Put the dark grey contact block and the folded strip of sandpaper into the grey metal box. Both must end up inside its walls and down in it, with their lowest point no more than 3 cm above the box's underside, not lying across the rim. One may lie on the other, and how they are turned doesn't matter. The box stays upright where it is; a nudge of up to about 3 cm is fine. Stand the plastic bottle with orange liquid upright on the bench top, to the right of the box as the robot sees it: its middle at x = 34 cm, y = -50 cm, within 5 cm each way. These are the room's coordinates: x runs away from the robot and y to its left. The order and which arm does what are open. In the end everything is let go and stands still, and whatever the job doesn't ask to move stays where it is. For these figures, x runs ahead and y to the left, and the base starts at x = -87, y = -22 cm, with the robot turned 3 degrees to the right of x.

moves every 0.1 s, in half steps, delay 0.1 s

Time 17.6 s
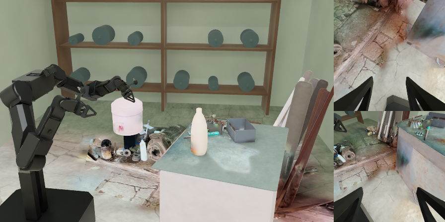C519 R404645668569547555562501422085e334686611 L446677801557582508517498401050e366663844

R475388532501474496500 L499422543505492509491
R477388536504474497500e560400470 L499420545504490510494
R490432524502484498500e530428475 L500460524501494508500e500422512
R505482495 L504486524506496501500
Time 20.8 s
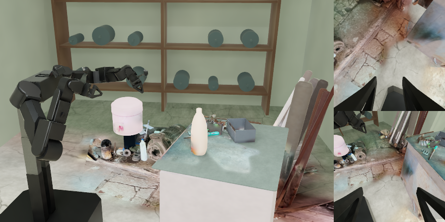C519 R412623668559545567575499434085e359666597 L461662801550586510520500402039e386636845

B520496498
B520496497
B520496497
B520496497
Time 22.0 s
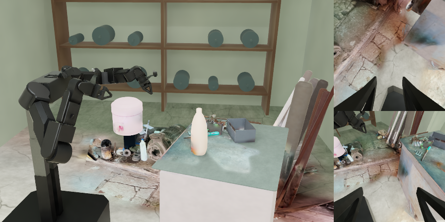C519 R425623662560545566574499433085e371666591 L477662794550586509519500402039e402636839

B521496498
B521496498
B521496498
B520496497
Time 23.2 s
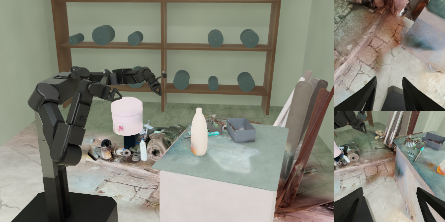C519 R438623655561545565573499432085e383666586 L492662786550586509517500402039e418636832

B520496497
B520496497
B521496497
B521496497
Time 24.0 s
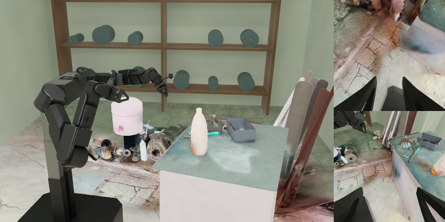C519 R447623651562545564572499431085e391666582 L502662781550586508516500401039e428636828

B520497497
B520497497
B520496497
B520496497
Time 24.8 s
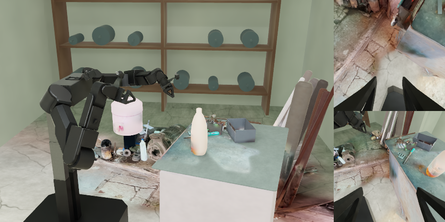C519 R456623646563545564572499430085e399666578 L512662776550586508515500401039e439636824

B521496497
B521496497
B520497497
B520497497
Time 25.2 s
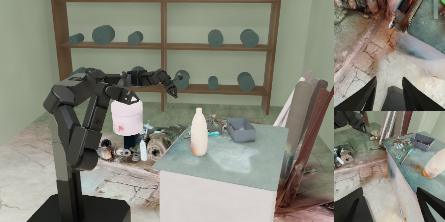C519 R460623644563545563571499430085e403666576 L517662773550586507515500401039e444636821

B520497498
B520496498
B520496498
B520496497
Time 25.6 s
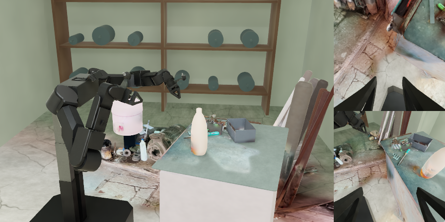C519 R465623642563545563571499429085e407666574 L522662771550586507514500401039e449636819

B520496497
B520496497
B520496498
B521496498
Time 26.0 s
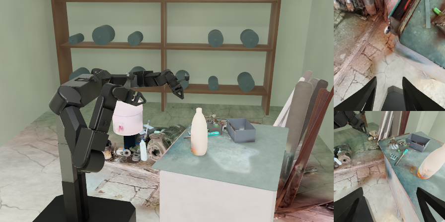C519 R469623639564545563570499429085e411666571 L527662768550586507514500401039e454636817

B521497497
B521497497
B520497497
B520496497
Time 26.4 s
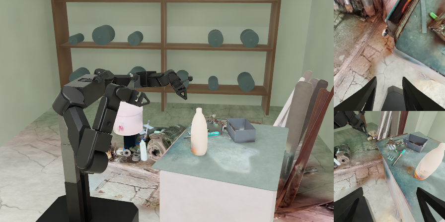C519 R473623637564545562570499429085e415666569 L532662765550586506513500401039e460636814

B520496498
B520496498
B520496497
B520496497
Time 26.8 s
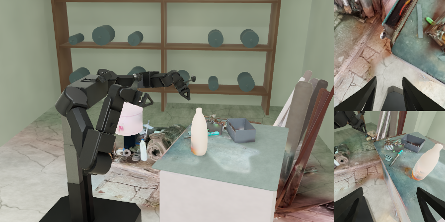C519 R477623634564545562570499428085e419666567 L537662763550586506513500401039e465636812

B520496497
B520497497
B521497498
B521497498
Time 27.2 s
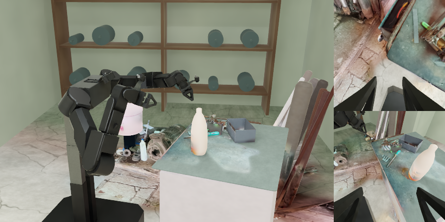C519 R481623632565545562569499428085e422666565 L541662760550586506512500401039e469636810

B521496498
B521496497
B520496497
B520496497
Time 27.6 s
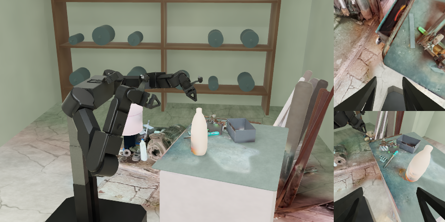C519 R486623629565545561569499428085e427666563 L547662757550586506512500401039e475636807

B520496497
B520496498
B520497498
B520497498
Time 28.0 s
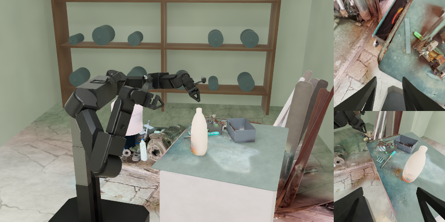C519 R490623627565545561569499427085e431666561 L552662754550586505511500401039e480636805

B520497497
B520496497
B521496497
B521496497
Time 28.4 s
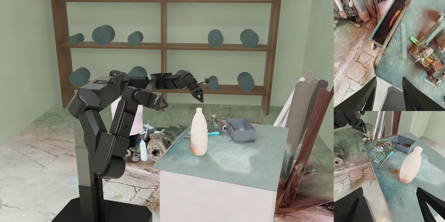C519 R494623624566545561568499427085e435666559 L557662751550586505511500401039e485636803

B521496497
B521496498
B520496498
B520497498
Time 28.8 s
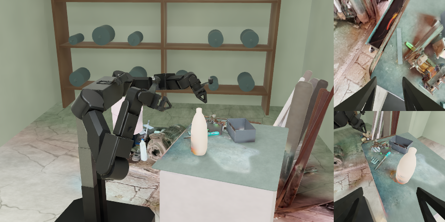C519 R499623622566545560568499426085e439666556 L562662748551586505510500401039e491636800

B520497497
B520497497
B520496497
B520496497
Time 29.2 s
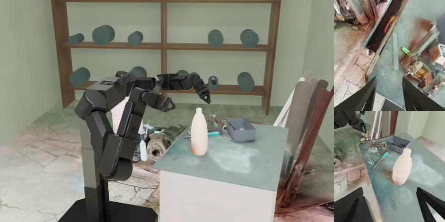C519 R503623619566545560567499426085e443666554 L566662746551586505510500400039e496636797

B520496497
B520496498
B521497498
B521497497
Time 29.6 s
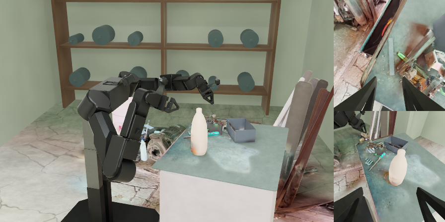C519 R507623617566545560567499426085e446666552 L571662743551586504509500400039e501636795

B521497497
B521496497
B520496498
B515497498
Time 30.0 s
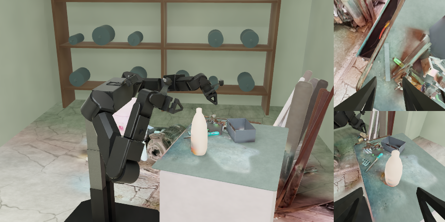C519 R511623614567545559567499425085e450666550 L576662740551586504509500400039e506636792

B510498499
B506499499
hold
hold
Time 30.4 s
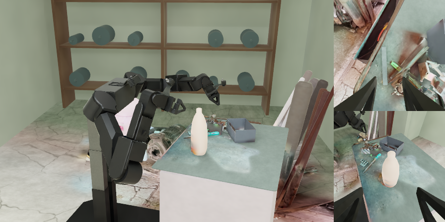C519 R514623613567545559566499425085e453666548 L579662738551586504508500400039e509636791

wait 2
R519506515497500503495 L506516505499498504500
R539514532495500504495 L514534511498498509500
R554518548495498506495e540460501 L520552517498496515494
R556518552496496507500e539452497 L522556516499494517494e510492493
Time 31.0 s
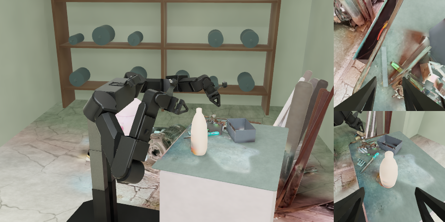C519 R517624614567547557565499424080e455665549 L580664738549587504508500400039e509637791

R551522537490500509500 L522548510498494513500e514486490
R536512521495502506500 L516528512502496508500
R529510527e517464495 L514522510500496506500
R528508525496500501500e511454488 L514524504499498509500
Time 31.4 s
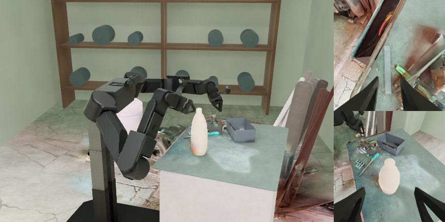C519 R526628622565551556566500425078e462659549 L583674741540591505511500401033e511636790

R525512513491500505500 L513530502499498509500e512484490
R522510510495500504500 L511526501498498507500e512480492
R522510512e506466494 L511512507503498503500
R518504518e506458492 L511506509
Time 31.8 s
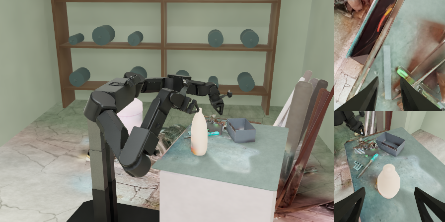C519 R531629626564552556566499425078e464653548 L585679742535594504511500401033e512634788

R511504507495500504500 L508510506499498504500
R513508500497502505500 L507512502e506486494
R514510506 L507514502499498504500e508482493
R513504509e505472496 L507508504
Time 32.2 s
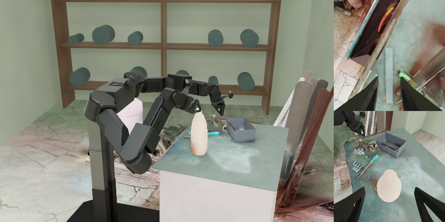C519 R534630628563554556566499425078e466648548 L586681743533594503512499401033e513633788

R509500510e505472496 L507502504
hold
R502502493
R500504494
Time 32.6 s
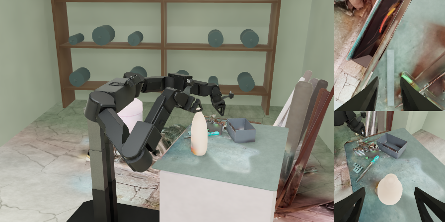C519 R535630630563553556567499426078e467645548 L587682744533594504513500401033e513632788

R501504496
R501502496
hold
L501500496
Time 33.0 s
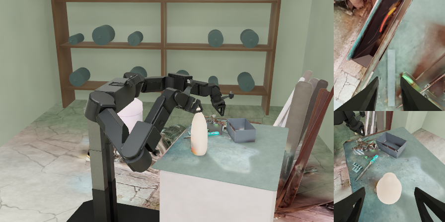C519 R535631629563554556567499425078e466645548 L587682744532595504513500401033e513632788

L501498496
hold
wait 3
R511518509 L499518498498500509494
R521534521 L498534499498500515494
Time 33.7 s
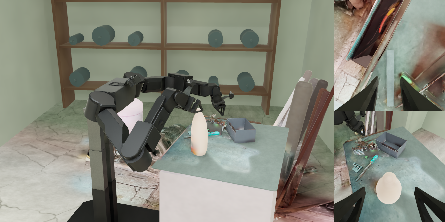C519 R535631629563554556567499425078e466645547 L587682744533594504513500401033e513632788

R530550529499500502495 L501546502500498515500
R529560539501498504495 L499550504499498511500
R523548535501498504491 L495548506500498506500
R514534525501498504494 L496540507e503500497
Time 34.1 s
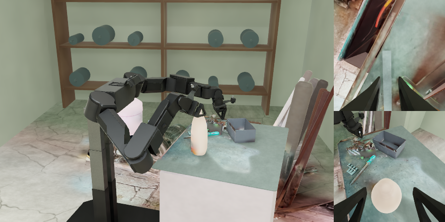C519 R540637632564554554565498424073e469647550 L587688742525597502512499401027e515634785

R508514514500498500460 L497520505501500502478e501494498
R502510512500498500460 L497510509505500503478
R500508513500498500460 L496508507502500501490
R500508513502498499467 L495508506502500501493
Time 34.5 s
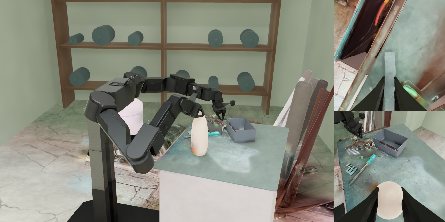C519 R542640634563555554566499425033e471649551 L587692743524597502513499401013e516634785

R500508513502498499468 L496508507502498501493
R499508511500498500468 L495508506502500501493
R498506509 L495508506
R498494507 L495480504501500498490
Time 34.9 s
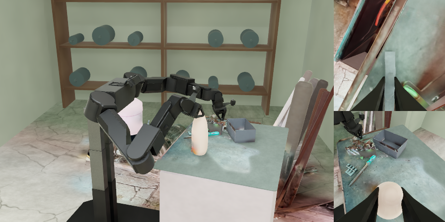C519 R542640635564554555566498425033e471649551 L587692743524597502513499401013e516633785

R497480505 L497450503501500496490
R499468502 L499422498500504487490
R500456500 L509400502500506479490
R503450497 L504406507500506479490
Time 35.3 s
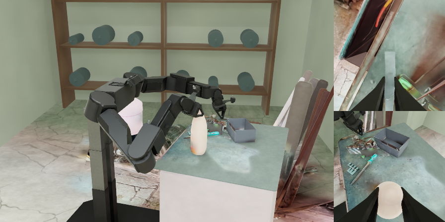C519 R541640636562557555567499425033e472649552 L587685742527596504511500401013e516631785

R505450496503502495490 L504432505499502484490
R505460494505502494490 L501440502498504486490
R503466495504500493490e498476492 L501442502500506485490e484466515
R503470495502500493490e495476491 L504438505499504484490e482464516
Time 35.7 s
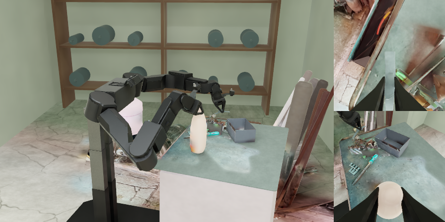C519 R541637637561557555567500426033e474646552 L587675741535594503508500400013e513628787

R503472489498502494490 L500448508498504488490
R504482486 L497464505499504490490
R504486486 L498468507500502492490
R503486489 L500464506500502492490
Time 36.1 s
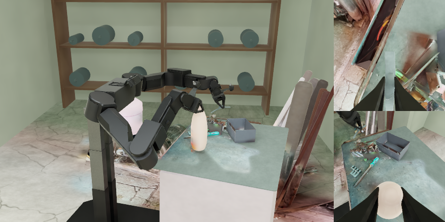C519 R541635637562555556567500426033e474645552 L587669741540592502505500400013e512624789

R501490496 L502464508499502490490
R499496498 L500466508499500490490
L498464509499500490490e485478511
L500466506498500492490e488476508
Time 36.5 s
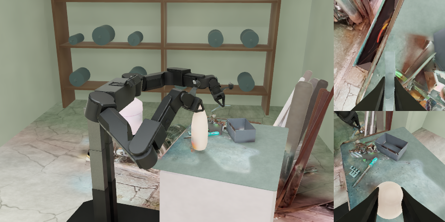C519 R542633636563555555567499425033e473644552 L588666741544590502503501400013e511623789

L497476509
L498486509
L497488509
L498486509
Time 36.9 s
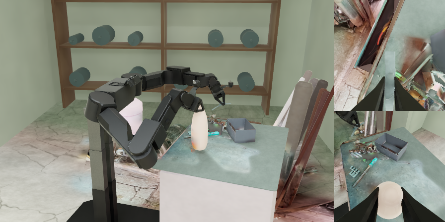C519 R542633635563555555567499425033e473644551 L588664741545589502502501400013e511621790

L498486509
L500488506
L499492502
L499494498
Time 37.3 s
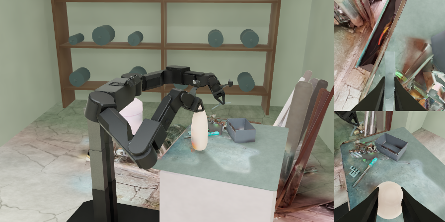C519 R542633635563555555566499425033e473644551 L588663742546589502503500400013e510620790

L500494500
hold
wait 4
R525500494500508500490 L505500482500512500490
R552500486500516500490 L512498463499522498490
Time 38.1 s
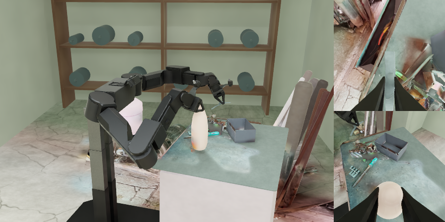C519 R542633635563555555566499425033e474644552 L588663741546589501501500400013e510620790

R574502482500522500490 L519496452499526498490
R579504491502520501490 L522496443498530499490
R562506498501514502490 L524498447498524499490
R564504491501516502490 L524498447499524498490
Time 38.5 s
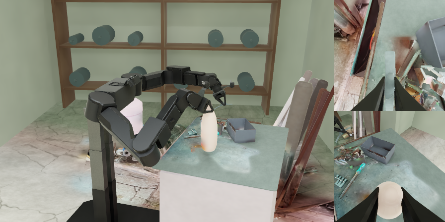C519 R554633631570555546556499417033e477642554 L589663734546588492482500402013e511620789

R572502489500518500490 L524500442499528498490
R563502493500514500490 L522498447498522501490
R563506495501516502490 L522498447498524501490
R570504489500520500490 L524496442498528499490
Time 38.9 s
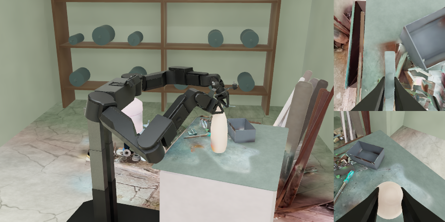C519 R566634628574555538546499411033e482640558 L592663725544588483464500407013e515621786

R561502496500516500490 L525496451498522499490
R550514499500512500490e528510531 L526494442498526499490
R548524498500512500490e525518528 L528494433498534499490
R531538505503506503490 L534492425498536499490
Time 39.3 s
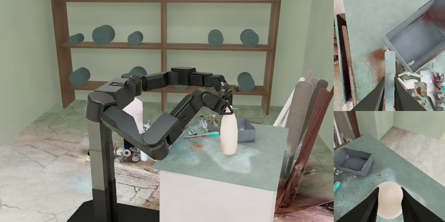C519 R577634625579554529536498407033e486639562 L595663715540588474445500416013e519621782

R514550506 L533494423498536499490
R504546505 L534494427498534499490
R502538506 L534494427498534499490
R502522506498500501534 L534494427498534499490
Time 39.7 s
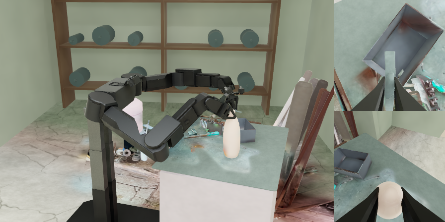C519 R579639625579554529535500406033e488642563 L599662702532588464424501435013e526621773

R500516506498500501534 L534496427498534499490
R500516506499500502531 L535498429498534499490
R500516508499500502510 L535500429498534501490
R484504503 L531518443503524503490
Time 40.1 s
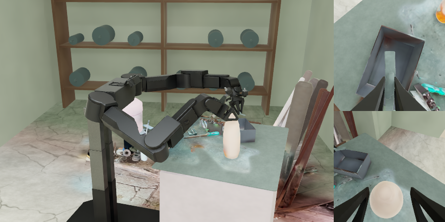C519 R580640625579554529534499406065e487643563 L602661689521587455408501460013e533620760

R470492497 L528536456507514504490
R452468494 L516562478514506506490
R445448485 L510578493519498507490
R455446489 L501574498517500507490
